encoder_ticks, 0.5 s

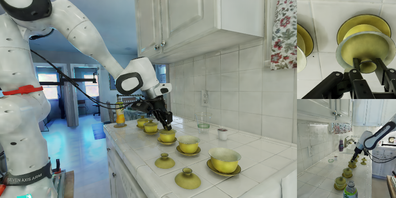R joints -12 -6 5 -146 15 163 -21, 540 -64 82, 39 1 -92, -3 100 0, 29. Camera 149 -623 280, 47 88 -9, 88 -47 -5
1915,1983,2108,385,2216,3906,1808,29

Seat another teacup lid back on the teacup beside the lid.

1917,1984,2108,380,2225,3913,1794,46
